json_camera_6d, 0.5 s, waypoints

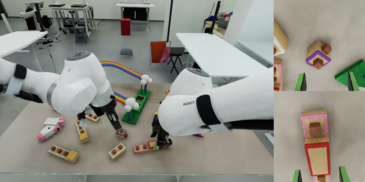R 72 211 601, -27 78 56, 16 61 -78, 54. L -84 138 630, 21 70 68, -43 -56 71, 53. Camera 584, 2 -79 -61
{"right": {"position": [0.072, 0.211, 0.601], "rotation": [0.948, 0.122, 0.294, 0.163, 0.608, -0.777], "gripper": 0.054}, "left": {"position": [-0.084, 0.138, 0.630], "rotation": [-0.879, 0.440, -0.181, -0.428, -0.564, 0.706], "gripper": 0.053}}

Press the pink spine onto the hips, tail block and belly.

{"right": {"position": [0.062, 0.239, 0.622], "rotation": [0.947, 0.124, 0.297, 0.163, 0.613, -0.773], "gripper": 0.054}, "left": {"position": [-0.084, 0.138, 0.630], "rotation": [-0.879, 0.440, -0.181, -0.428, -0.564, 0.706], "gripper": 0.053}}
